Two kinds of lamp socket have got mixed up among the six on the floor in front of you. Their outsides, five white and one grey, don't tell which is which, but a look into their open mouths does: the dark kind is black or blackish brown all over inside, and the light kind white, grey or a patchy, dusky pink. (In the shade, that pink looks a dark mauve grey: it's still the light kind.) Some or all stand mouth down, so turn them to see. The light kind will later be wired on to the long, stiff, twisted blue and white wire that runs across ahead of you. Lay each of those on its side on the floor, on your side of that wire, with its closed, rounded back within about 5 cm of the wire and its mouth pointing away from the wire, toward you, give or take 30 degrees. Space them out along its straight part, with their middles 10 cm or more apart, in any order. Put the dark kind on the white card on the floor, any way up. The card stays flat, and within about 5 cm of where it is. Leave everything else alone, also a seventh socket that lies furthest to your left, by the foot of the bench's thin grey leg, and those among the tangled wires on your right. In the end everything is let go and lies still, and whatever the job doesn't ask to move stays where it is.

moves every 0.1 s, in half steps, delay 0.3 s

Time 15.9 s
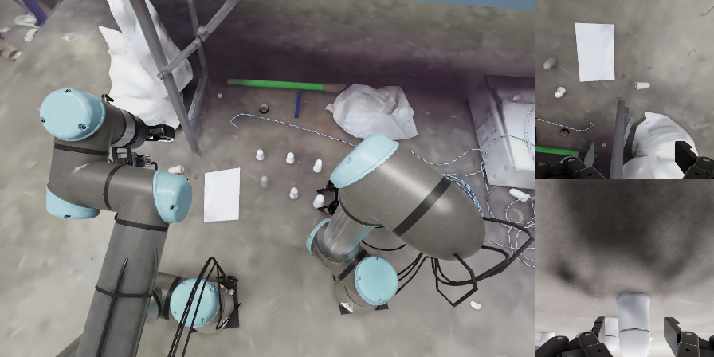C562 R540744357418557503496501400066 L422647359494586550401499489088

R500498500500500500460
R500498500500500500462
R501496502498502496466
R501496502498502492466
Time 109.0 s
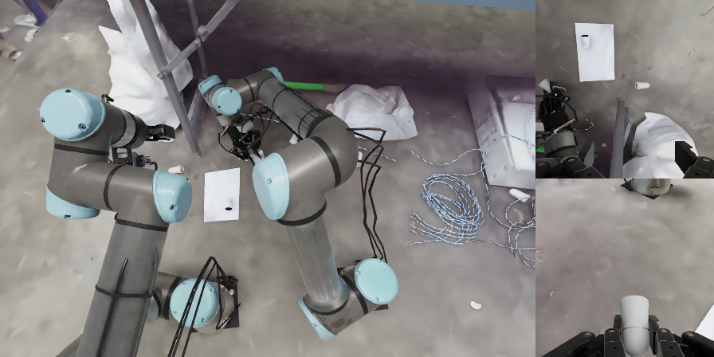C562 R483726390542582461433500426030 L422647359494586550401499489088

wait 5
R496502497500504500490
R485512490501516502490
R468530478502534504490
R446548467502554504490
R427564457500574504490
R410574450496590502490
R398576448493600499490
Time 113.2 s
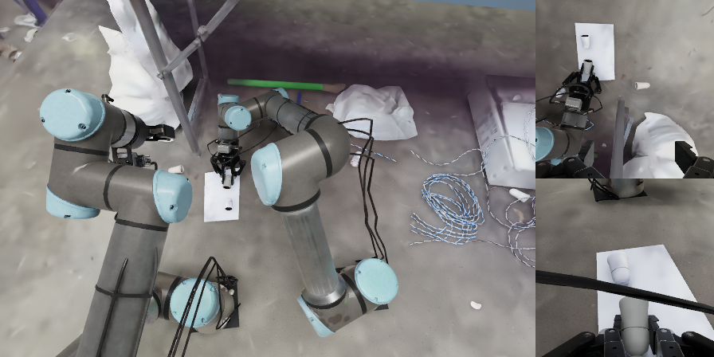C562 R455746376493576436401500511030 L422647359494586550401499489088

hold
hold
hold
hold
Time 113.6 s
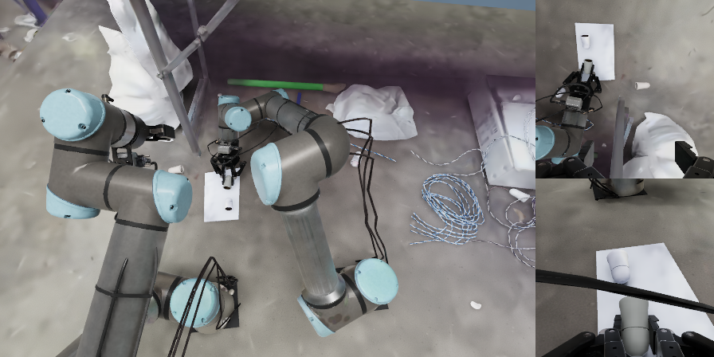C562 R455747376493576436401500511030 L422647359494586550401499489088

hold
R500498500500500500537
R500498500500500500537
R500498500500500500537
R500498500500500500537
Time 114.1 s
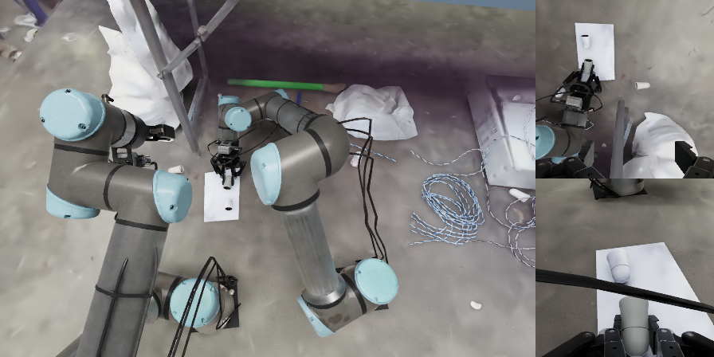C562 R455747376493576436401500511030 L422647359494586550401499489088

R500496500503498501532
R500494500508498502514
R501488502521492505500
R499482503532488510500
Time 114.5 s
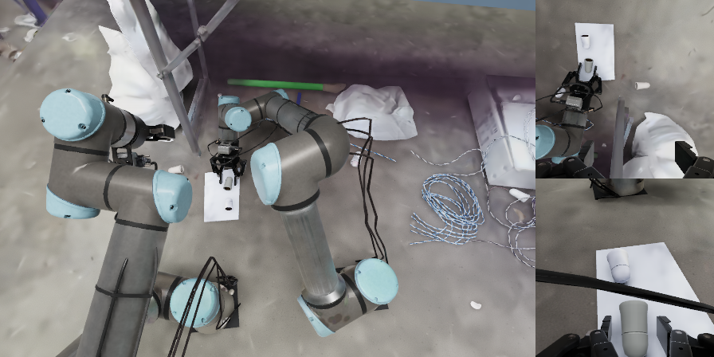C562 R455747376493576436401500511067 L422647359494586550401499489088

R500476504545482512500
R500472504550480514500
R501470506556478516500
R502470508559478517500
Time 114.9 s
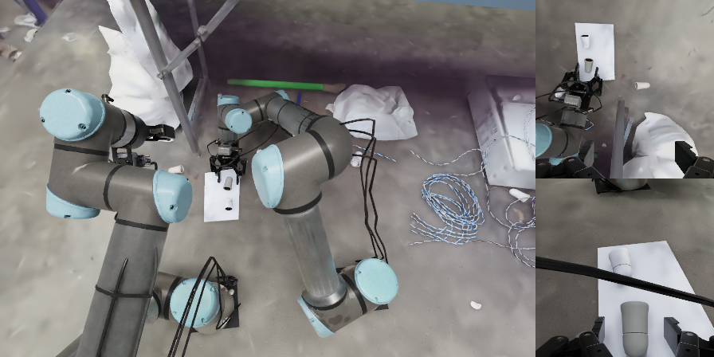C562 R455746376493582443400497507066 L422647359494586550401499489088

R506470511559478517500
R507470512559478517500
R510470515559478517500
R510472515559478517500
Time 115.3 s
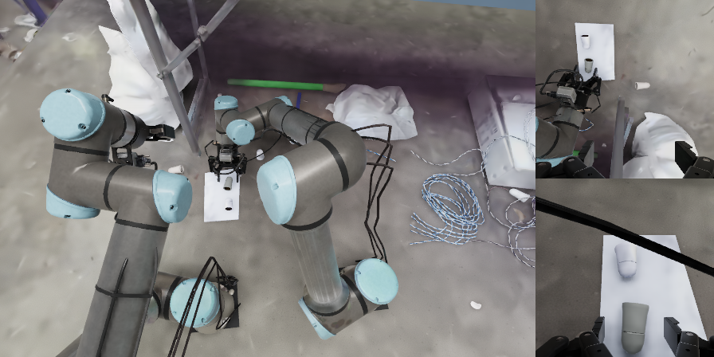C562 R456743377492592462401490497066 L422647359494586550401499489088

R511472517559476517500
R512474519559476517500
R514474518559476517500
R515474519559478517500
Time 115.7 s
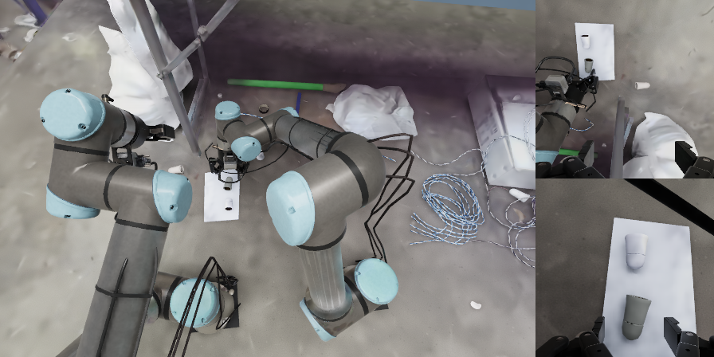C562 R457740379488598485402485484066 L422647359494586550401499489088

R515474519559478517500
R515474519559478517500
R515474519559478517500
R515474519559478517500
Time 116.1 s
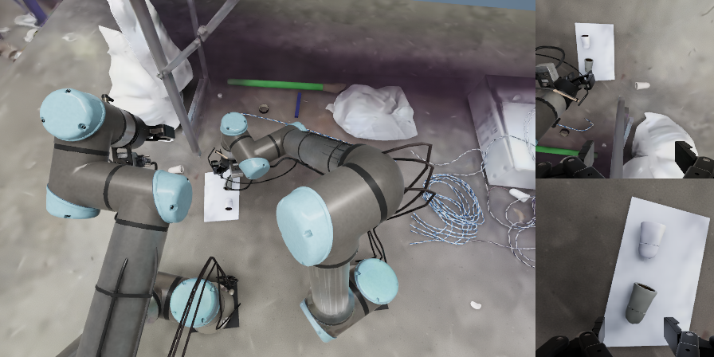C562 R459737382481598507406484471066 L422647359494586550401499489088

R515476519560478516500
R517476518560478516500
R513480516553480515500
R511484512545482512500
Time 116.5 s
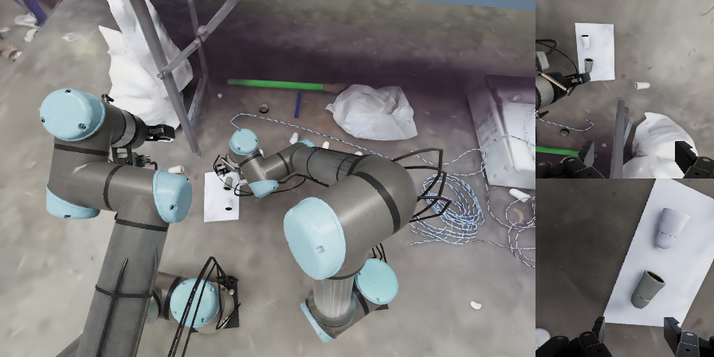C562 R460734384473592528410486459066 L422647359494586550401499489088

R508490507532488508500
R504496503519492506500
R503498501511496503500
hold
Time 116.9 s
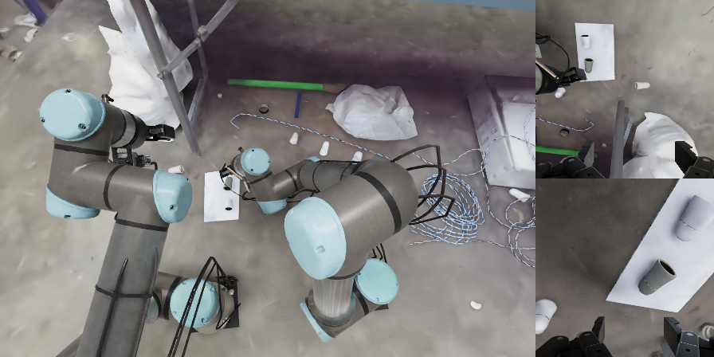C562 R462732386465582545414491449066 L422647359494586550401499489088

R509504513504498503500
R532512544509496504500
R567520584516492509500
R606524618526488511500
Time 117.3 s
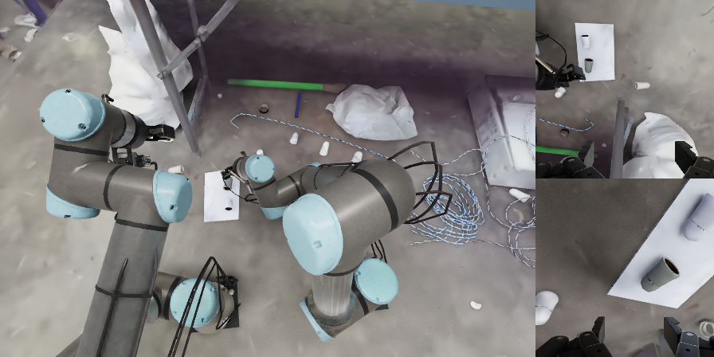C562 R462731386463580548415492447066 L422647359494586550401499489088

R636524634535486511500
R646518626539486509500
R628512600535488506500
R592506567527492504500
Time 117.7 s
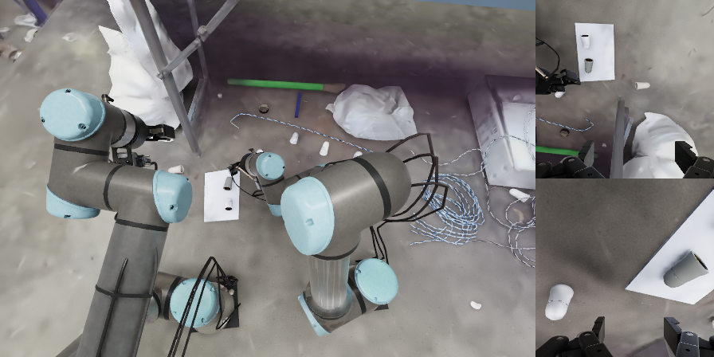C562 R471734397458574552418493444066 L422647359494586550401499489088

R556504538517494502500
R531502520509498500500
R514502509
R506502503
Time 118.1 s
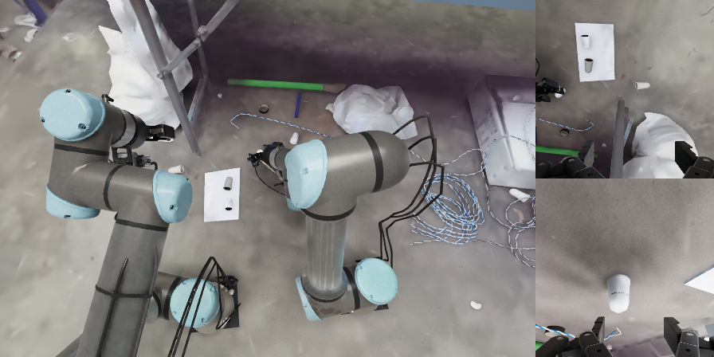C562 R485735408454565560420499439066 L422647359494586550401499489088

hold
hold
hold
hold
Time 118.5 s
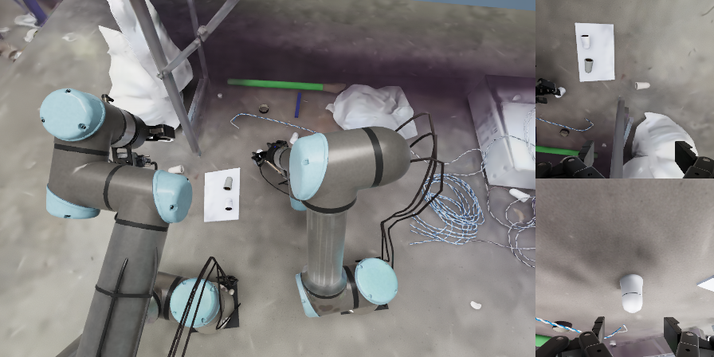C562 R486735409454564561421501439066 L422647359494586550401499489088

R497508504
R496516505
R495524507
R491524509
R491526509
R491524509
R492522506
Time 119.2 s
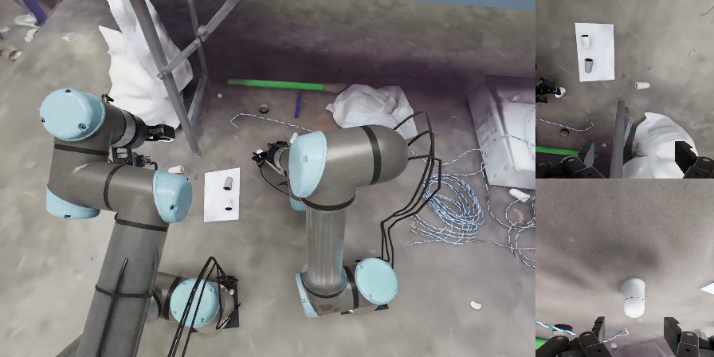C562 R487737410454565561421501439066 L422647359494586550401499489088

R492520506
R494518506
R494516506
R494514506
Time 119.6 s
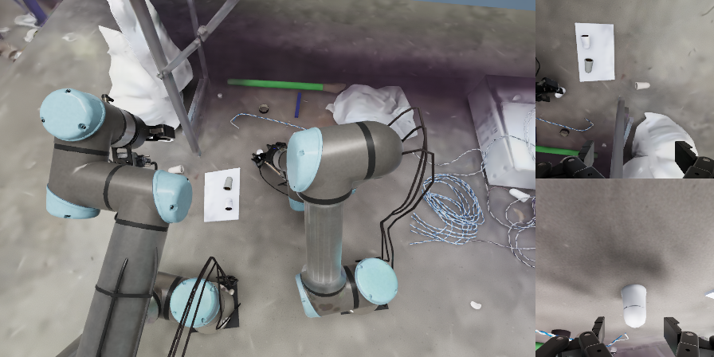C562 R486741411454565561421501439066 L422647359494586550401499489088

R494512506
R496510505
R495510503
R495508503
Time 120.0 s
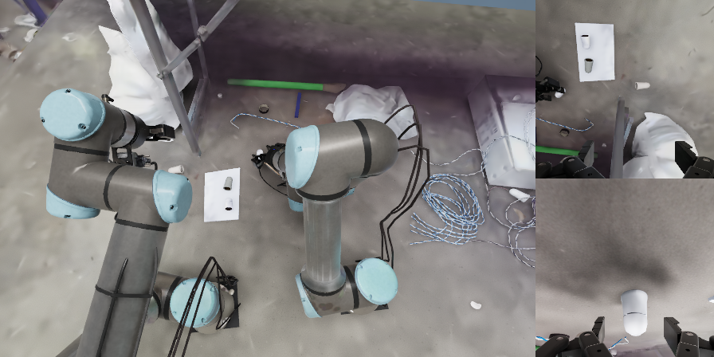C562 R485743411454565561421501439066 L422647359494586550401499489088

R495508503
R495506503
R495506503
R496506502
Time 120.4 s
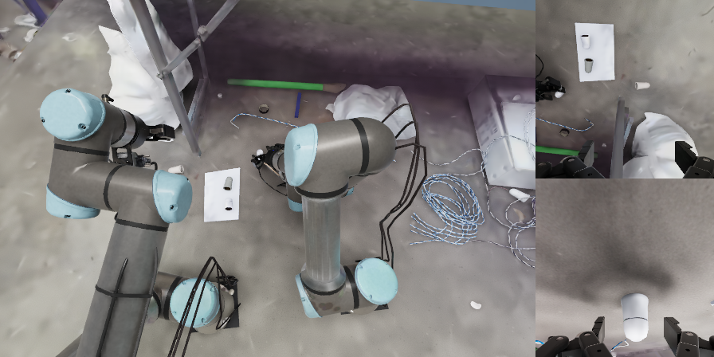C562 R485744411454565561421501439066 L422647359494586550401499489088

R496506502
R496506502
R496506505
R496506505
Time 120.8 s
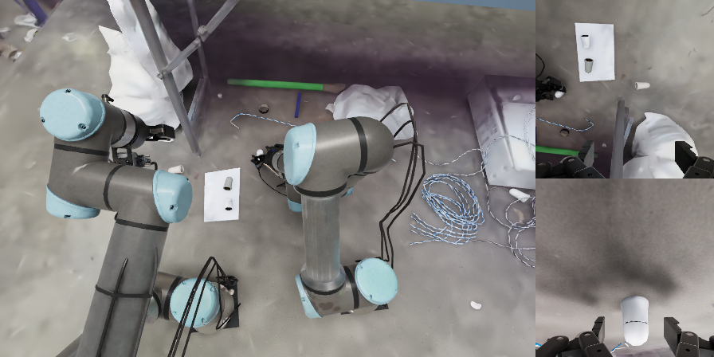C562 R485745412454565561421501439066 L422647359494586550401499489088

R496506505
R495506503
R496504502
R496502502
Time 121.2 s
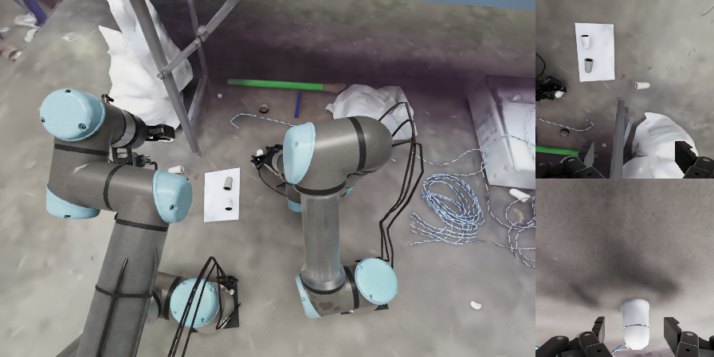C562 R485746412454565561421501439066 L422647359494586550401499489088

hold
hold
hold
hold
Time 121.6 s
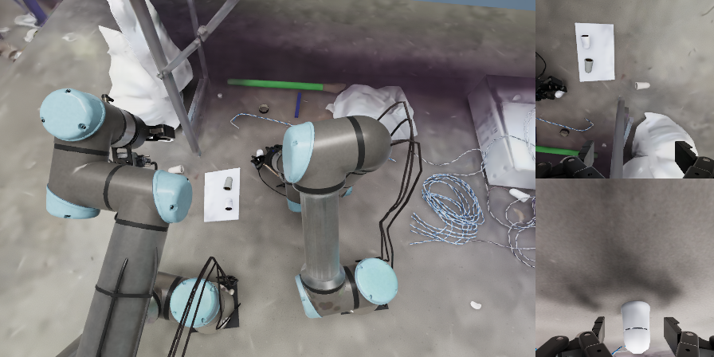C562 R485747412454565561421501439066 L422647359494586550401499489088

R497498499501498502460
R497498499501500502460
R499498498501500502460
hold
R502500499500500500460
R502500499498500501462
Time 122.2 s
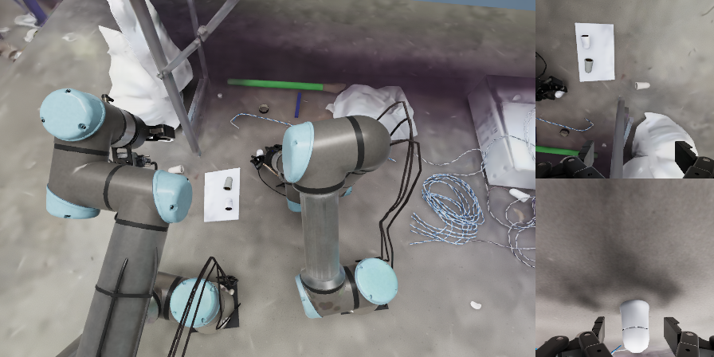C562 R484746412453564561421501439054 L422647359494586550401499489088

R502500499497500499471
R503500501499500498471
R503490501499500498471
R501480502
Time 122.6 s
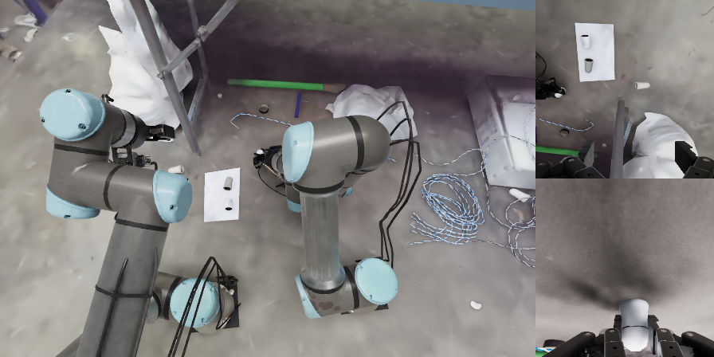C562 R484746412453564561421500439029 L422647359494586550401499489088

R501480502
R500482500
R500488500
R500492500
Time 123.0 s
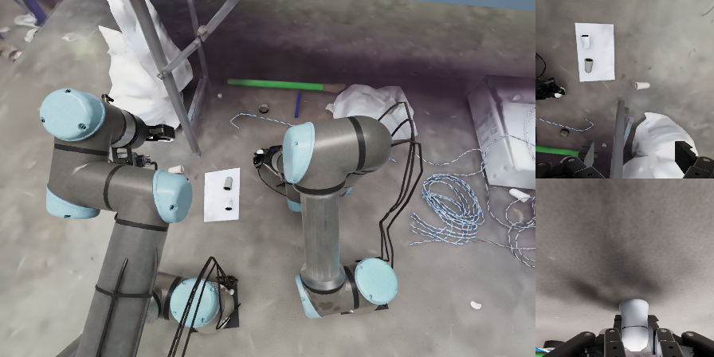C562 R484745412454565560421500439029 L422647359494586550401499489088

R498494501
R498496501
hold
hold
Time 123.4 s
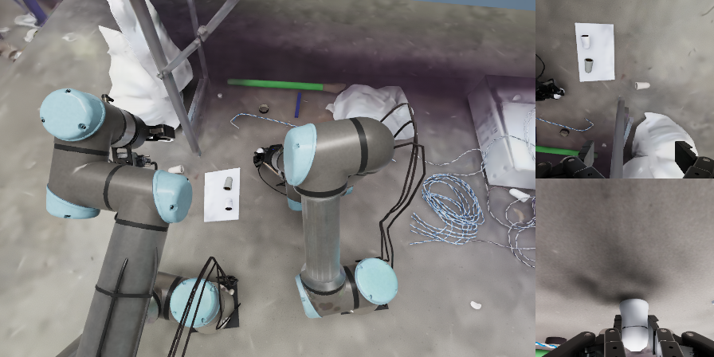C562 R484744412454565561421500439029 L422647359494586550401499489088

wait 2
R500498500496500497490
R501494502494500497490
R502490499483498484490
R502484499471496475490
R503478496462494466490
R503474496455494458490
R502470495452494456490
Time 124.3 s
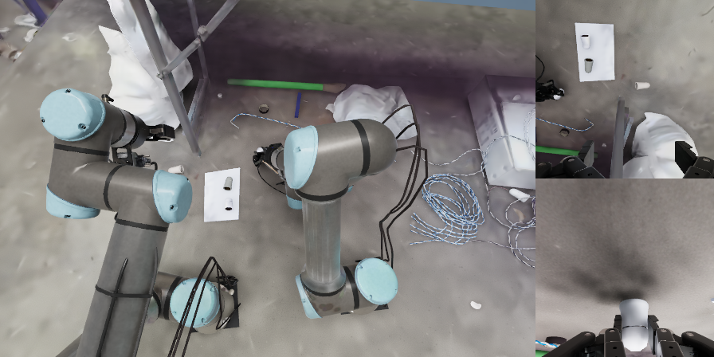C562 R484743412456569558421501439029 L422647359494586550401499489088

R501468493451494454490
R500466491450494452490
R500466491448494453490
R497466490448494453490
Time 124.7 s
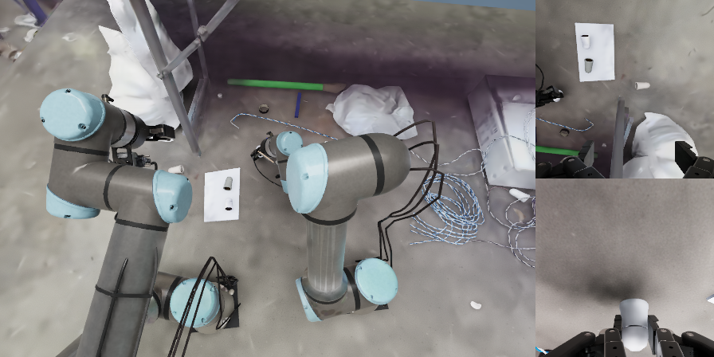C562 R484740413468585542423502436029 L422647359494586550401499489088

R495466491448494453490
R493466490448494453490
R493470490448494453490
R491472491448494453490
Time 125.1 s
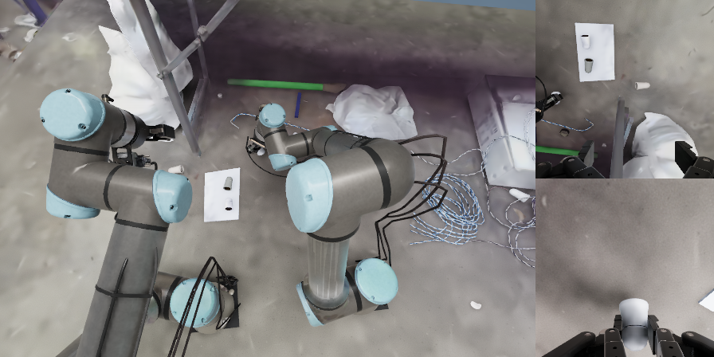C562 R484736412485596522425503434029 L422647359494586550401499489088

R491472491448494453490
R489472492448494453490
R487472493448494453490
R487474493448494453490
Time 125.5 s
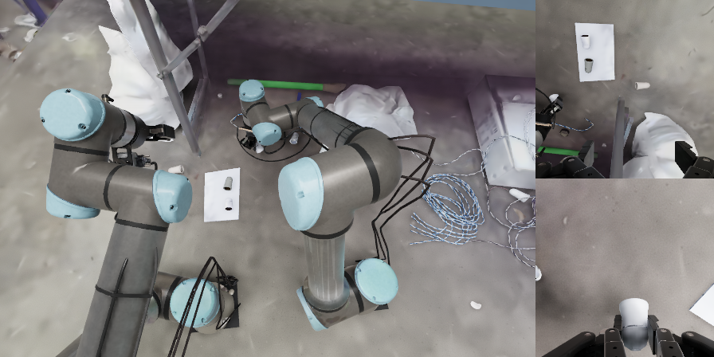C562 R483732411504600500428503431029 L422647359494586550401499489088

R487474493447494451490
R487476493449494450490
R487478493449494450490
R490482494455494458490
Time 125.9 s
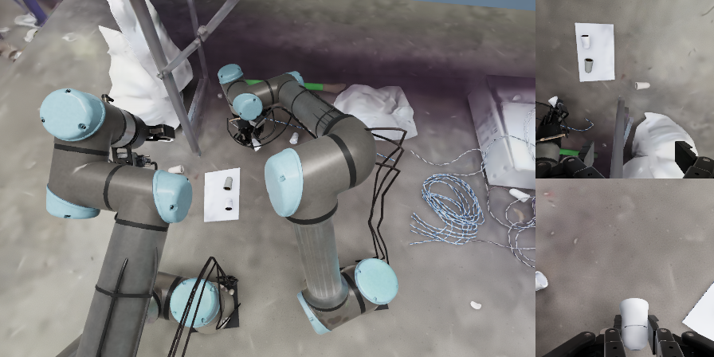C562 R481729410524595479430502429029 L422647359494586550401499489088

R493488495461496464490
R496494497473496474490
R499500498483498484490
R499502498491500491490
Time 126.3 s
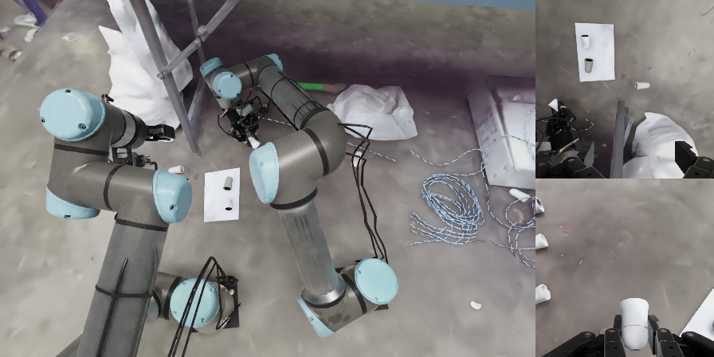C562 R479725410542583462432501427029 L422647359494586550401499489088

R500504500495500496490
R500506500
R500506500
R500506500
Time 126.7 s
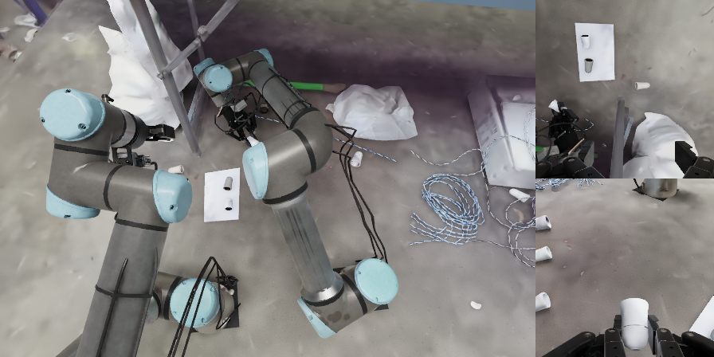C562 R479724409547577457433500426029 L422647359494586550401499489088

R500506500
R500504500
hold
hold
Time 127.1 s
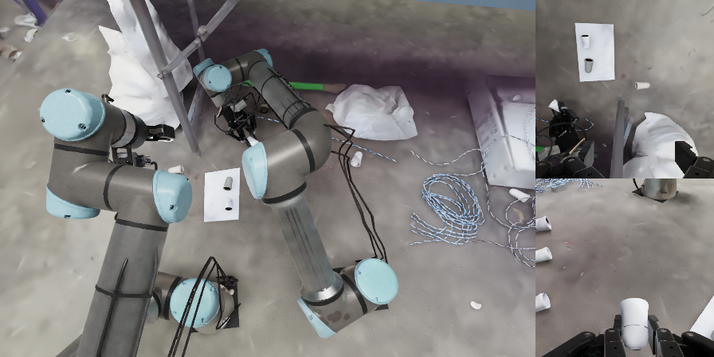C562 R479725409548576457433500426029 L422647359494586550401499489088

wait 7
R501502506500508500490
R505516522503526501490
R510536549505556504490
R517560579506586503490
R524578609506614503490
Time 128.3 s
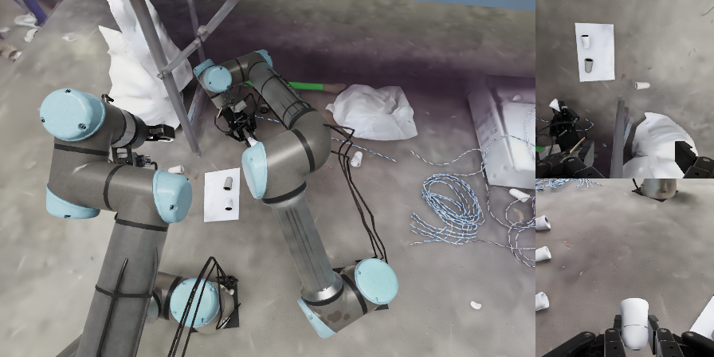C562 R479725410547577456432500427029 L422647359494586550401499489088

R533586634504634503490
R541588650498644501490
R546580655494640501490
R548568642491626500490
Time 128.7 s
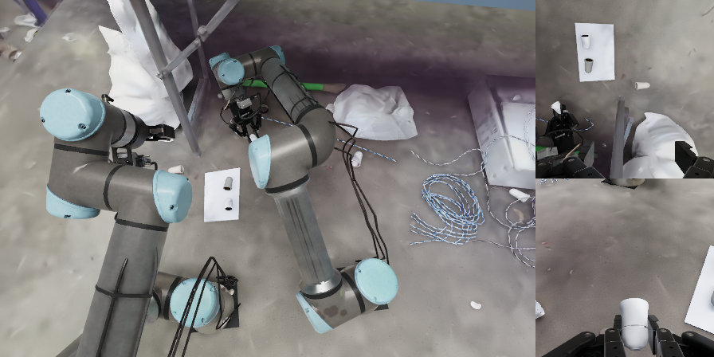C562 R481732419527579445410500457029 L422647359494586550401499489088

R540552614491598500490
R530534577493566499490
R518522547496538500490
R510514524497520499490
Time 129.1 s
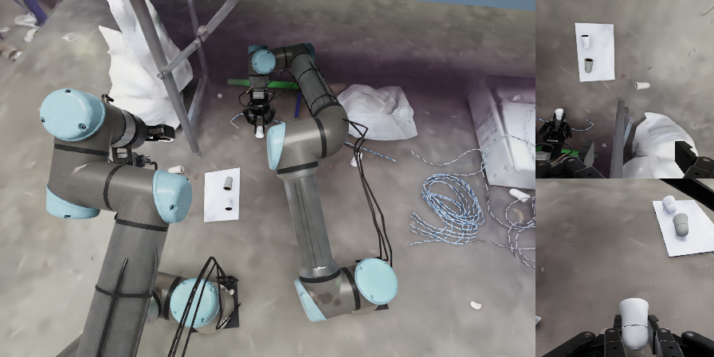C562 R486741437492578438401499512029 L422647359494586550401499489088

R506510511498510501490
R503508505
R502506504
R501506502
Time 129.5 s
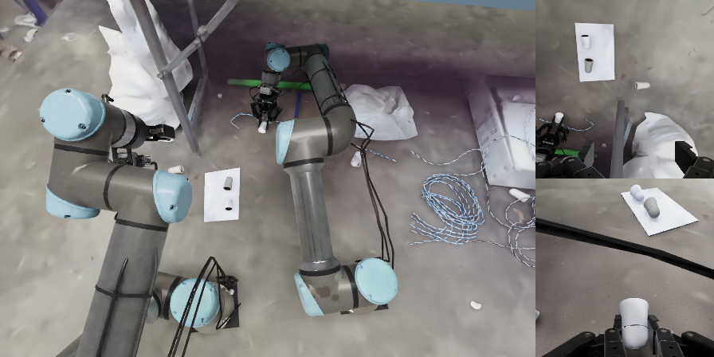C562 R488743442482577438404500527029 L422647359494586550401499489088

R502506499
hold
hold
hold
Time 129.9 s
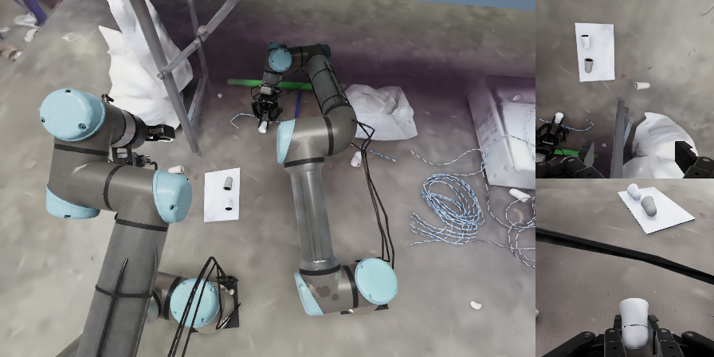C562 R489744442481576438404499529029 L422647359494586550401499489088

hold
R500500500
R500504500
R498506501
R498508501
R498508501
R499510498
R499510498
R499510498
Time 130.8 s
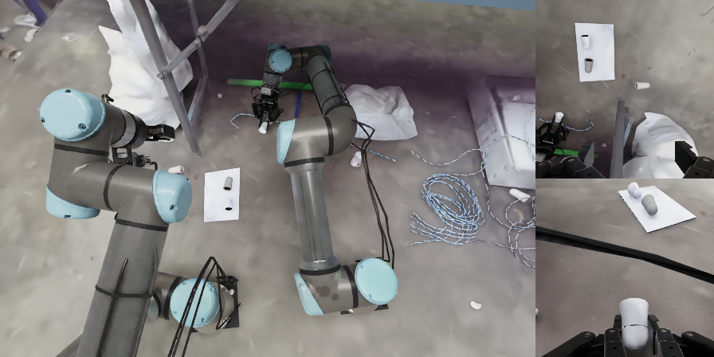C562 R489745442481577438404499528029 L422647359494586550401499489088

R497510499
R498508501
R498508501
R497510499
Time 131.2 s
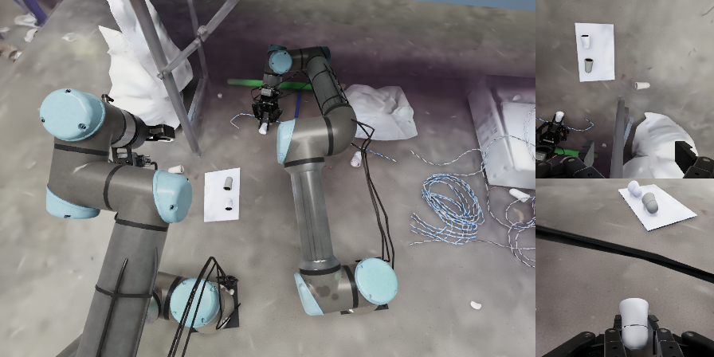C562 R489746442481577438404499528029 L422647359494586550401499489088

R497510499
R499510498
R499508498
R499506498
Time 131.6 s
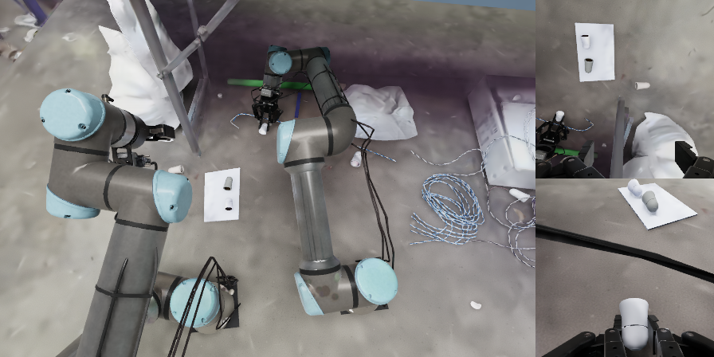C562 R489747442481577438404499528029 L422647359494586550401499489088

hold
hold
hold
R498500501500498500537
